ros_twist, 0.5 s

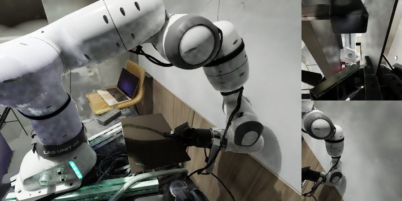R 345 -16 66, -86 52 1, 2 2 100, 4. Camera 76 -414 499, 39 78 -49, 90 -44 0

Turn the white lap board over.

twist: {linear: {x: -0.001, y: 0.010, z: -0.037}, angular: {x: 0.00, y: 0.00, z: -0.02}}
gripper: {position: 0.000}
